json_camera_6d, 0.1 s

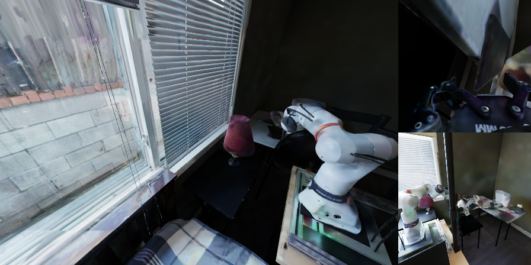R 849 73 1404, 3 3 100, 4 -100 3, 85. Camera 777, 2 -85 -52
{"arm": {"position": [0.849, 0.073, 1.404], "rotation": [-0.999, -0.041, 0.033, 0.042, -0.999, 0.029], "gripper": 0.085}}

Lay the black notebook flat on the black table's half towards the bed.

{"arm": {"position": [0.848, 0.073, 1.402], "rotation": [-0.998, -0.044, 0.040, 0.046, -0.998, 0.037], "gripper": 0.045}}
